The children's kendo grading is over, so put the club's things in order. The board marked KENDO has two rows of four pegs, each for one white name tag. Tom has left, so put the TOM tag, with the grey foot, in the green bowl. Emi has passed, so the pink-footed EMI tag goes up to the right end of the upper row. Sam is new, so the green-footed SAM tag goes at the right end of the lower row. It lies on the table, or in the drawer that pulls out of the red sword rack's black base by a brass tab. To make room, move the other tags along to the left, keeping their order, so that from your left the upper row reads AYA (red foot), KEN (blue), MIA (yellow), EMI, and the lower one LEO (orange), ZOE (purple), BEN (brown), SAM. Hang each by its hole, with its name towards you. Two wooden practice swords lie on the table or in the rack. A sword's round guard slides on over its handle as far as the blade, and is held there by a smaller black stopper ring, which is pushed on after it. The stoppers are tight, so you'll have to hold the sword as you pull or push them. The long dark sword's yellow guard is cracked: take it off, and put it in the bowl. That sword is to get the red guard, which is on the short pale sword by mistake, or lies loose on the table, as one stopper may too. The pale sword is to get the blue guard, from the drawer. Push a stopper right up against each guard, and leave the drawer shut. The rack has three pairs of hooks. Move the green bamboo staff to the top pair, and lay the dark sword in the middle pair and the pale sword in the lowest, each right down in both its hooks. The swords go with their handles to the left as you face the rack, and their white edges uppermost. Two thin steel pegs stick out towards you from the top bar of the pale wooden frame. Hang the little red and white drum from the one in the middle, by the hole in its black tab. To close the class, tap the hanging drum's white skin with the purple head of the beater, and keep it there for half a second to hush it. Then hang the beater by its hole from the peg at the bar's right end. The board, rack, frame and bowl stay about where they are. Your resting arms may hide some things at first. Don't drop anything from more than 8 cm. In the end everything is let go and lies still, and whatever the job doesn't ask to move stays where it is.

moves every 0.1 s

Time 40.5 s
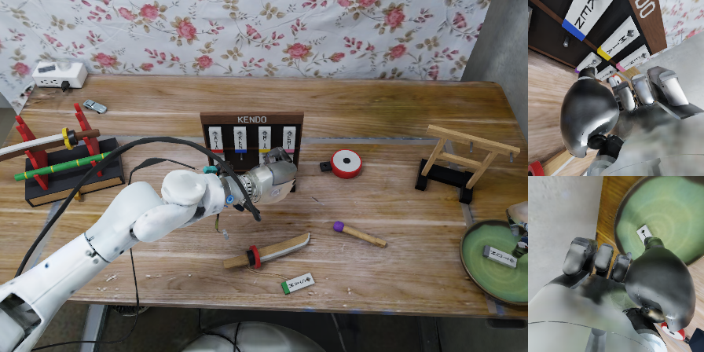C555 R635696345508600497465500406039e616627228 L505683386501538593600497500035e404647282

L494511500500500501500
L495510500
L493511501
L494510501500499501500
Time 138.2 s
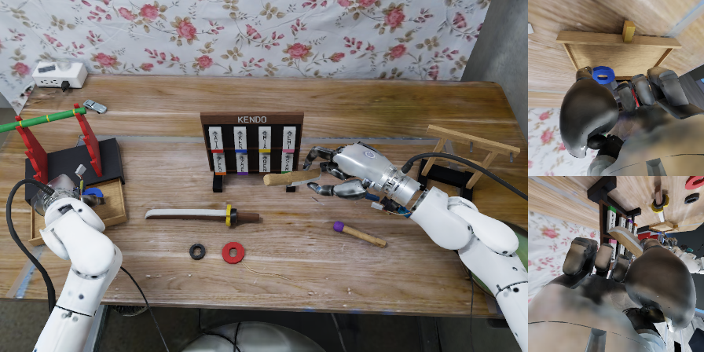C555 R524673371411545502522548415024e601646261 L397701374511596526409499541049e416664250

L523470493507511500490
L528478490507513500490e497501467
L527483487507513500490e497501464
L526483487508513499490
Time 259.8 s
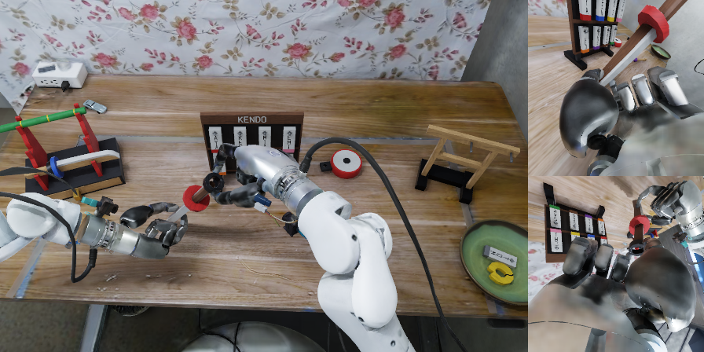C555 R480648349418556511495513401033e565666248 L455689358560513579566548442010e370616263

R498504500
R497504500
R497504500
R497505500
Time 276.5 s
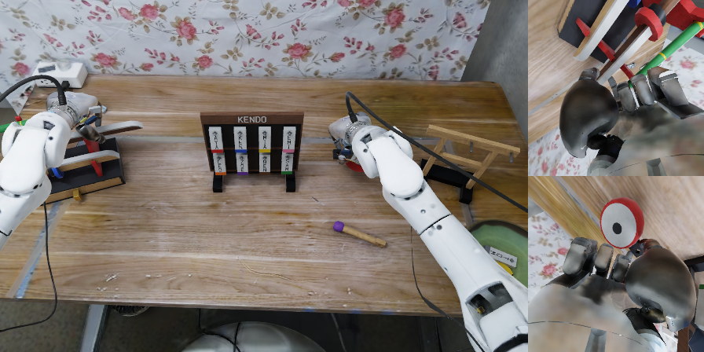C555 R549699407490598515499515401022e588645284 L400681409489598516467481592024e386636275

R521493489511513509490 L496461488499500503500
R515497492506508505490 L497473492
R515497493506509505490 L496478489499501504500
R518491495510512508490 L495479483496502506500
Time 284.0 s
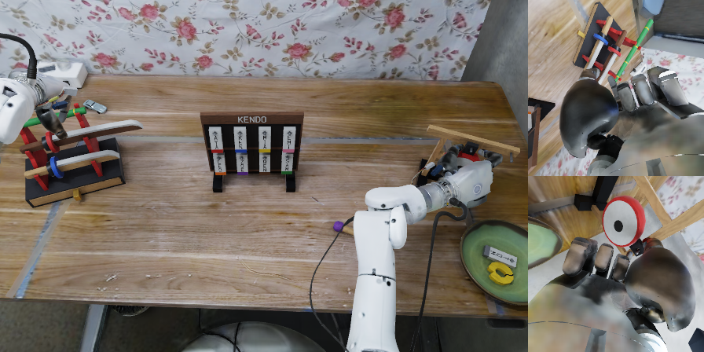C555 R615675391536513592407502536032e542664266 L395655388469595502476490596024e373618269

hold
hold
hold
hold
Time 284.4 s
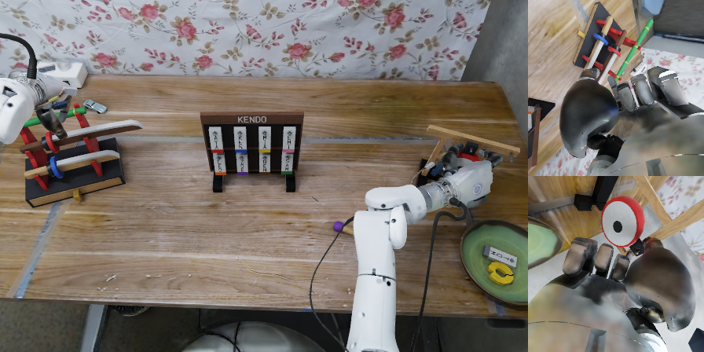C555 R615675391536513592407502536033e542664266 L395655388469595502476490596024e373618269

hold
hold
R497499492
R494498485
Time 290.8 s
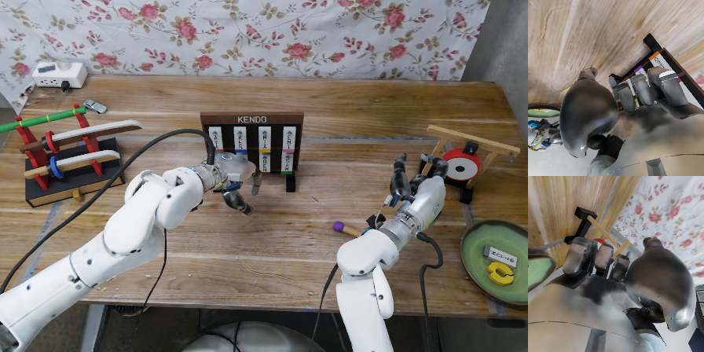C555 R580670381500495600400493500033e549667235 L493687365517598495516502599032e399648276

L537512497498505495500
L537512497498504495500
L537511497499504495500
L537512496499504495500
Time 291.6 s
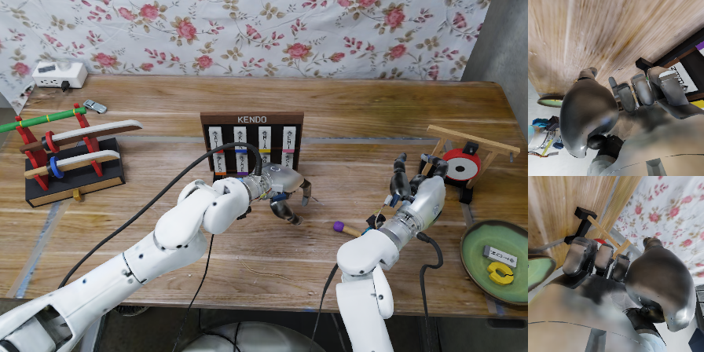C555 R580670381500494600400493500033e549667235 L523697364530595489529501596032e415653281

L537511497498504495500
L537512496498504495500
L537511497499504495500
L534511497499504496500
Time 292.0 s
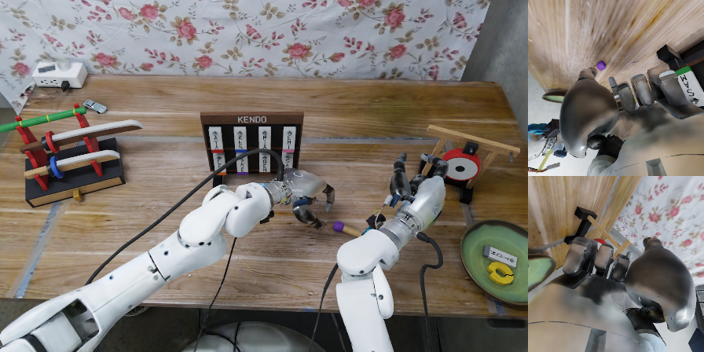C555 R580670381500494600400493500033e549667235 L536702363536592486534501594032e423654283

L529509497498504497500
L524507498499503497500
L514503500
L511503499499501499500
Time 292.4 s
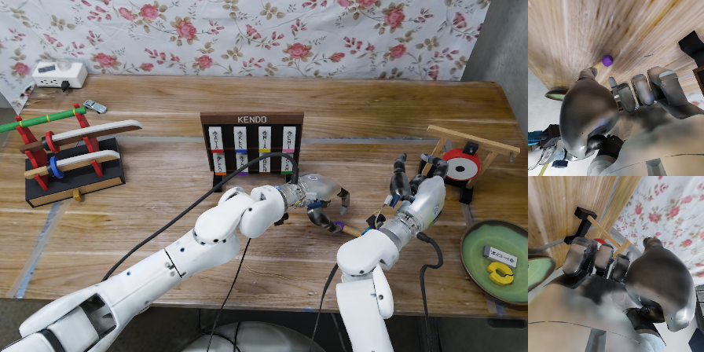C555 R580670381500494600400493500033e549667235 L544704363539591484537501593032e429654285

L512503499499501498500
L513503499
L510503498500501499500
L509503498500502499500
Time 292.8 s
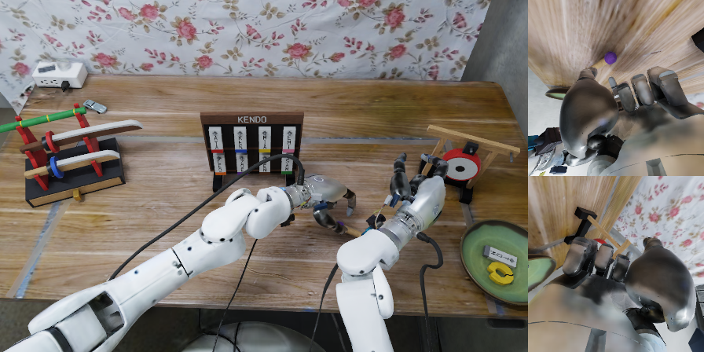C555 R580670381500494600400493500033e549667235 L548705362540590483538500592032e432654286

L508503499
L508503500499501499500
L509502499
L506501499
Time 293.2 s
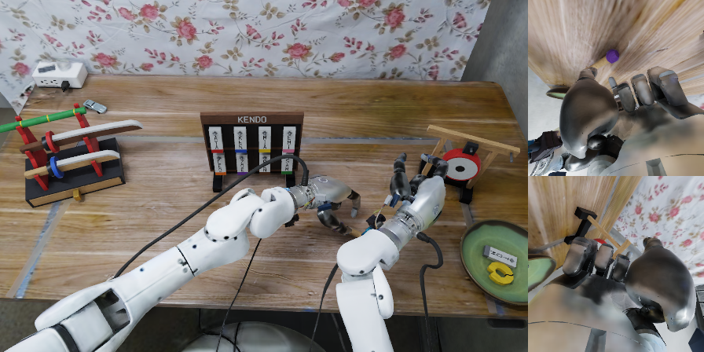C555 R580670381500494600400493500033e549667235 L550706362541589482539500592032e434653287

L503500499
hold
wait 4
L500508500
L500514500
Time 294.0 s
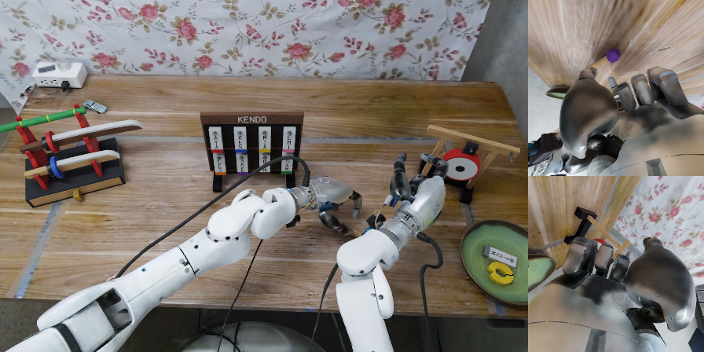C555 R580670381500494600400493500033e549667235 L551707363541589482539500592032e434653287

L499516499
L499510499
L500508499
L500508499
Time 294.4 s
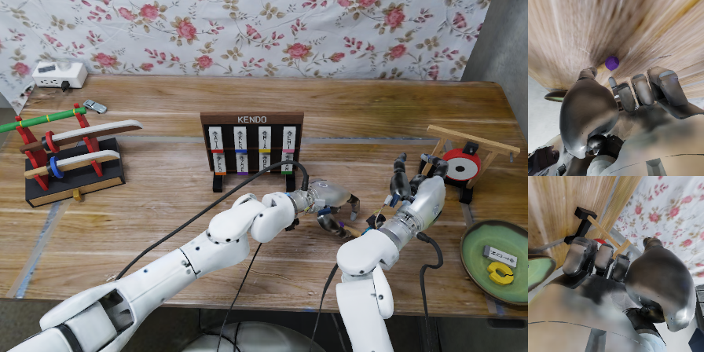C555 R580670381500494600400493500033e549667235 L551711363541589482539500592032e435653287

L500509498
L499509499
L499510499
L499510499
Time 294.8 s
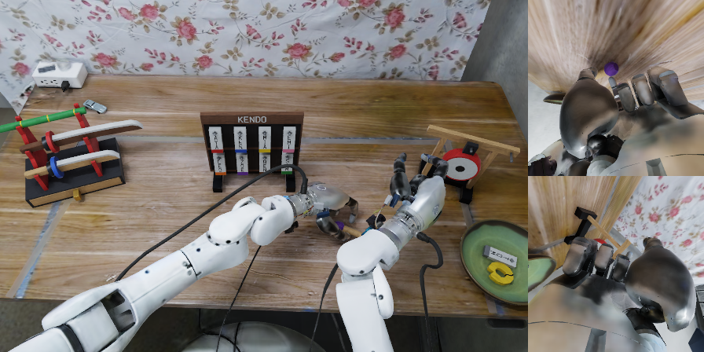C555 R580670381500494600400493500033e549667235 L550714363541589482539500592032e436654287

L500506498
L501503498500500500467
L501501499500500500467
L500501499500500500492
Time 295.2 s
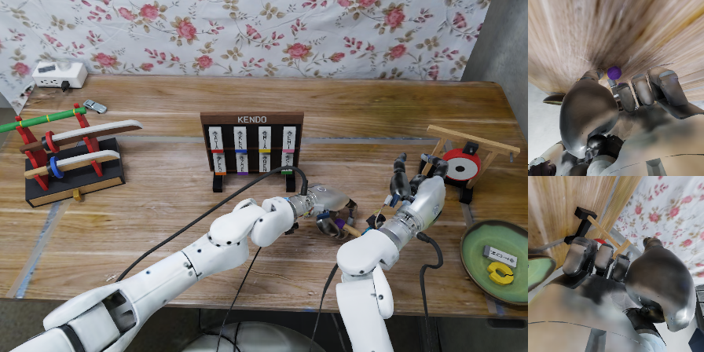C555 R580670381500494600400493500033e549667235 L551715363541589482539500592011e436654287

L500501499500500500493
L500501499500500500493
L500501499500500500493
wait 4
L500486499
L500471499
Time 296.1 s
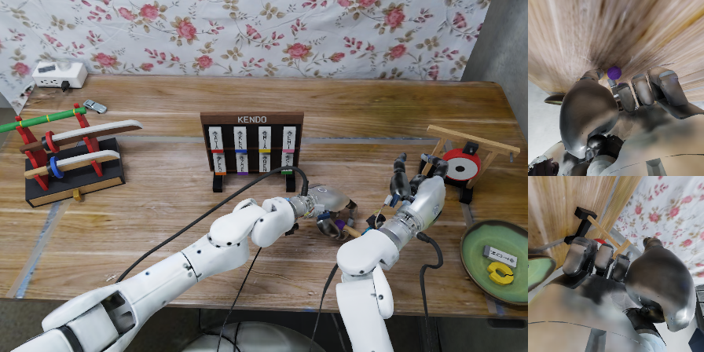C555 R580670381500494600400493500034e549667235 L551713362541589482540501592011e435654286

L492461502497500495493
L483462505495499492493
Re490499499 L471474508492497490493
Re489499499 L468481506490497488493
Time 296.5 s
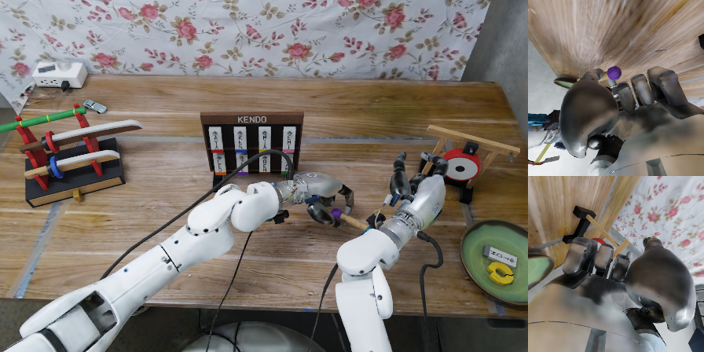C555 R579669382500494600400493500034e548667234 L545699362552582474539504592011e428654285

R487500495501494504500 L464486505489496488493
R473498491502488505500 L464486506489496488493
R466495488503486505500 L465485505489497487493
R464496488503486506500 L465485506489497487493
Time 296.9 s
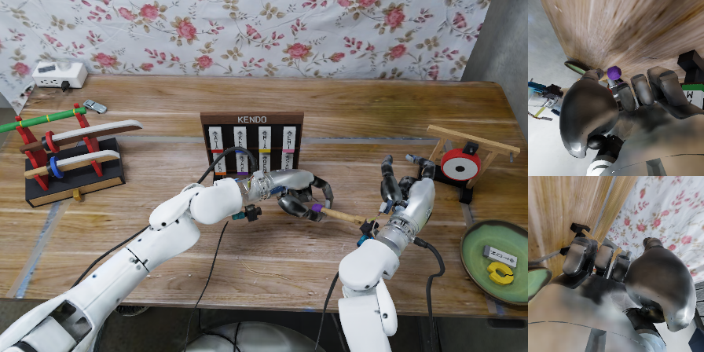C555 R569668379486490598402486484034e549666227 L533692362567565465538511592011e420655280

R464495488503485506500 L463487506489496488493
R465495488503485505500 L464487506489496488493
R466495487503486505500 L465486505489496488493
R465495488503486505500 L465486505489497488493
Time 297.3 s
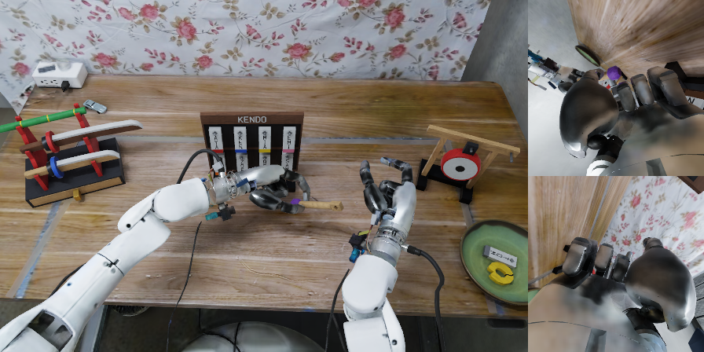C555 R555666374467484593409478464034e553664219 L521686362579546459537518591011e414656276

R464494488503485505500 L466486504489497487493
R465494488503485505500 L466487505489496487493
R465495488503486505500 L466487504489497488493
R465495489503486505500 L467486504489497488493
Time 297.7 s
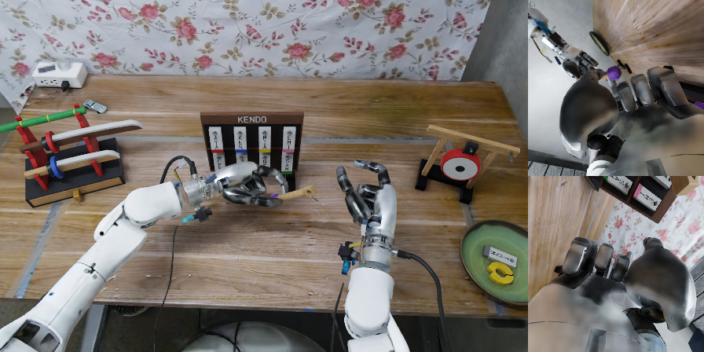C555 R541664370451477584421473446034e557662214 L509679363587523456539525589011e411656273

R464494489503486505500 L467485505489497488493
R465494489503486505500 L467485503489497487493
R464495489503485505500 L467485503489497487493
R465496489503485505500 L467486503489497488493e490499491
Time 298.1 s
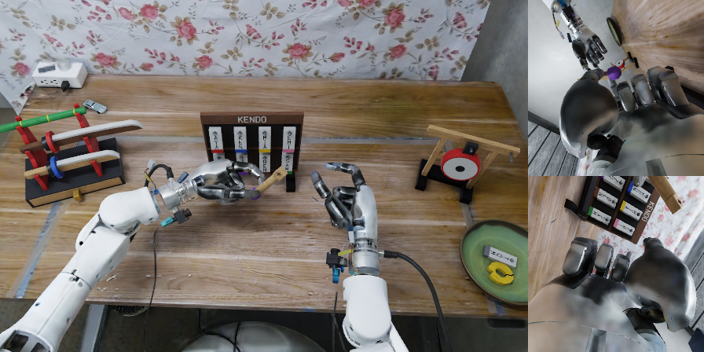C555 R527661365437469571436469430034e560661212 L497672363590499457541531586011e409657270

R468496490503487505500 L479493503494498493493e492498495
R472497492503489504500 L491500502
R477498494503491503500
R486498497502495501500 L499498501
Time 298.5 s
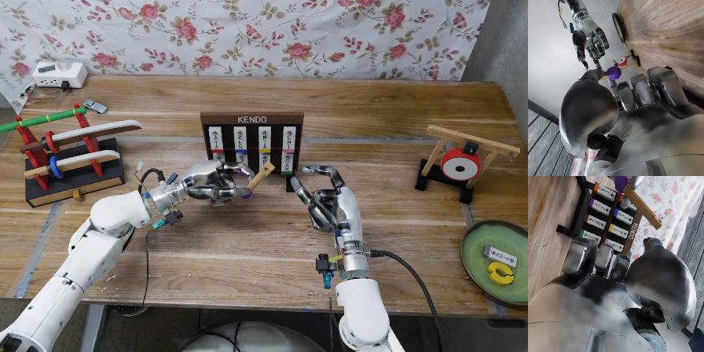C555 R518660362431463562448467421034e562661213 L493672363591494458541532585011e408656269

R488498498501496500500 L499498501
R487497497501495501500 L499498501
R488496497502495501500
R490497498502496501500
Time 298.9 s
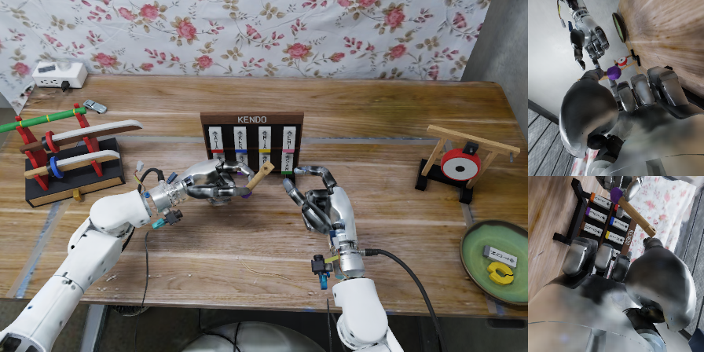C555 R514660361428460557453467418034e563662214 L493672363591494458541532585011e408656269

R491498498501496501500
R491498498501496501500
R491498498502497500500
R491498498502497500500
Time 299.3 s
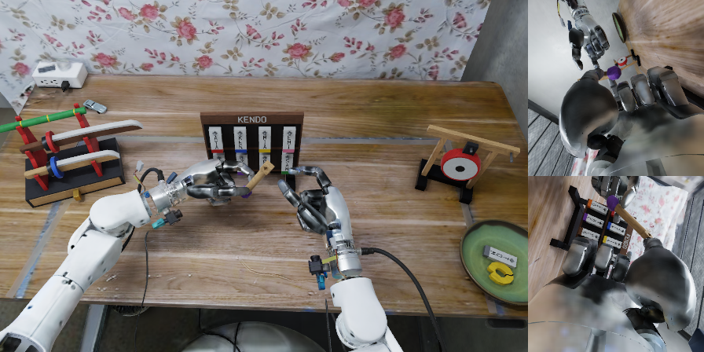C555 R511659360426459553457467416034e563662214 L493672363591494458541532585011e408656269

R493498498
R496498500
R497498500
R498498500
R498499500
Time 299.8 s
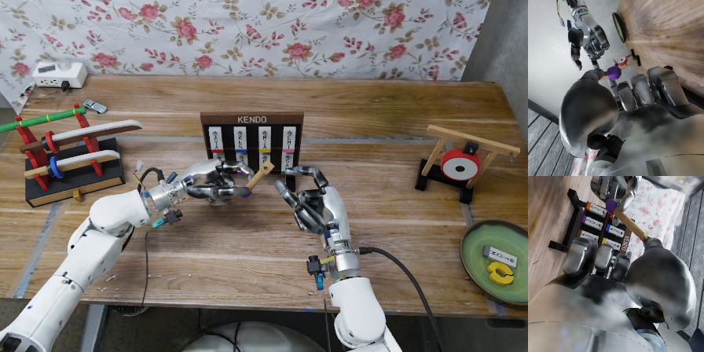C555 R510659359426458552459467415034e563662215 L493672363591494458541532585011e408656269

hold
hold
hold
hold
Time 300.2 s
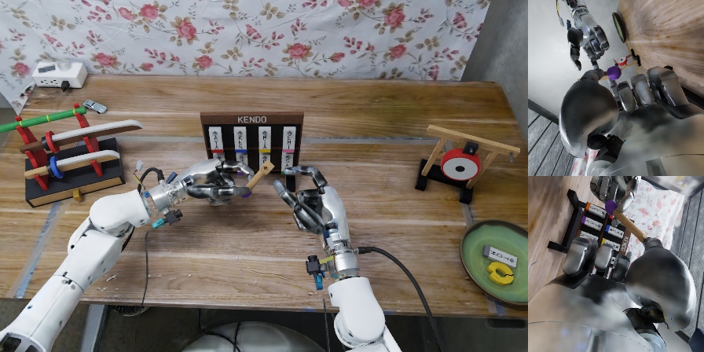C555 R510659359425458552459468415034e562662215 L493672363591494458541532585011e408656269

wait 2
R496498500502504497500
R491496501504509494500
R486494502503508495500
R485495502502506497500
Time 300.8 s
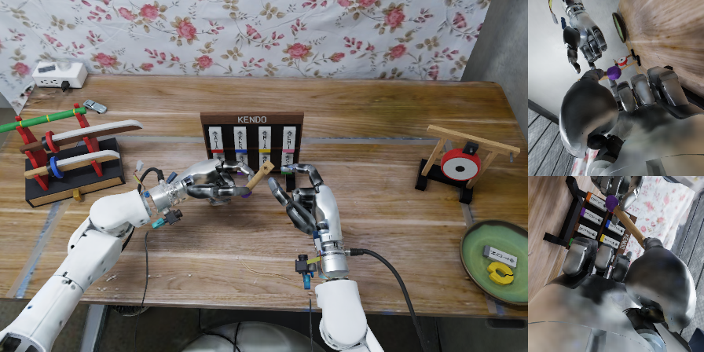C555 R507658360428462558448475418034e559663214 L493672363591494458541532585011e408656269

R488494503502505497500
R490495503
R492497504
R494497505
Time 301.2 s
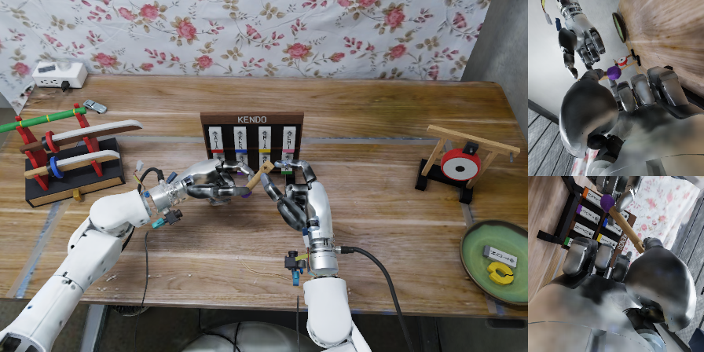C555 R504656362429462559445478420034e556663216 L493672363591494458541532585011e408656269

R493496505
R493497504
R495498502
R498499501500500500465
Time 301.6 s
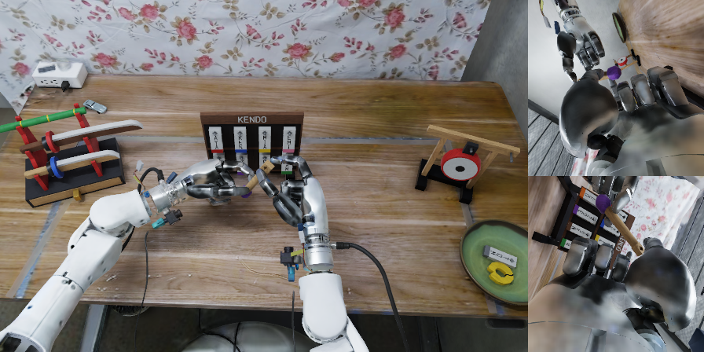C555 R502655363429462559445478420022e555664217 L493672363591494458541532585010e408656269

R499500500500500500465
R499500500500500500494
R500500500500500500494
R500501500500500500494
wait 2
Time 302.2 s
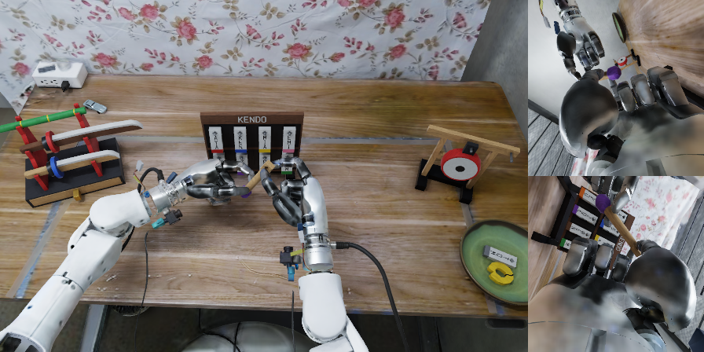C555 R502655363429462559445478420010e555664217 L493672363591494458541532585010e408656269

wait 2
R500500500500500500528
R500500500500500500528
R500500500500500500519
hold
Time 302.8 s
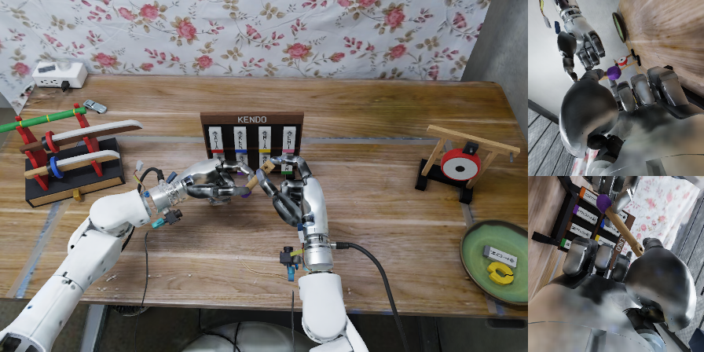C555 R502655363429462559445478420032e555664217 L493671363591494458541532585010e408656269

hold
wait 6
R506503497498497502500
R511506494497494504500
R512506495498496503500
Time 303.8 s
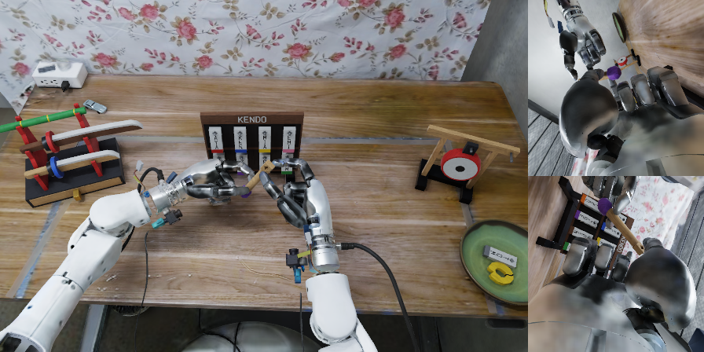C555 R504656362428461557450474418032e557663216 L493671363591494458541532585010e408656269

R511505496499497502500
R508504496499496502500
R510506497498497502500
R509506497498498502500
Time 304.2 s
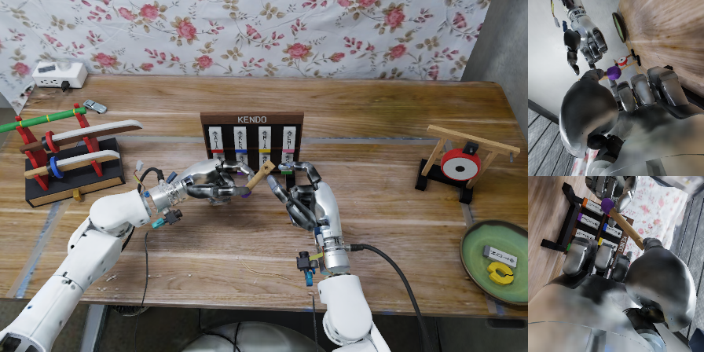C555 R507657361426459554455470416032e560663216 L493671363591494458541532585010e408656269

R508505497498498502500
R507505496499497501500
R507505497499497501500
R505504498
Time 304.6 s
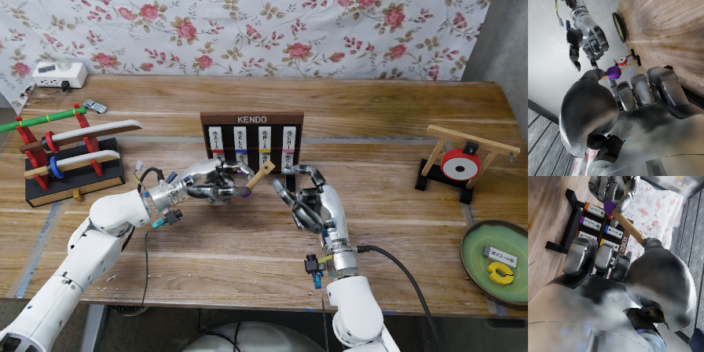C555 R509658360425458552459468415032e562662215 L493671363591494458541532585010e408656269

R503503499
hold
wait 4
R500499496500492503500
R500498491501485506500
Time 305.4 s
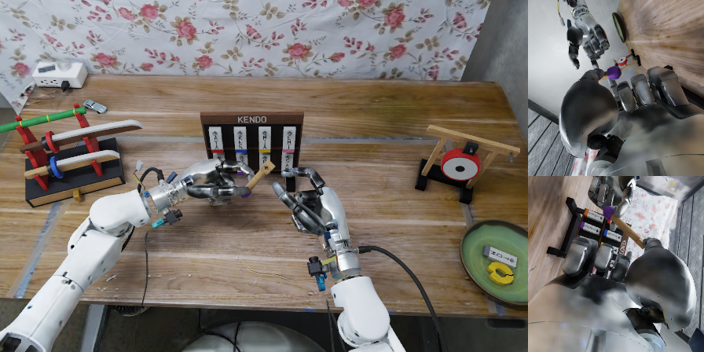C555 R509659358424456548464466413032e564662215 L493671363591494458541532585010e408656269

R503498491502483506500
R502499491502482506500
R502499491502482506500
R502498492502482506500
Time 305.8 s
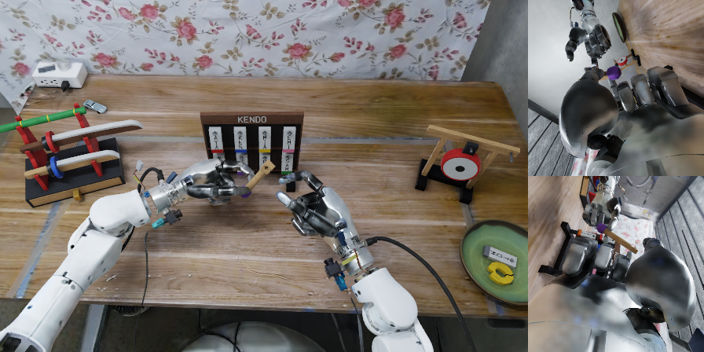C555 R509658352419446523495466406032e573662222 L493671363591494458541532585010e408656269

R502498493502482506500
R501497493502482506500
R501497493502482506500 L497496498491501500493
R501497493502482507500 L494491496483503499493
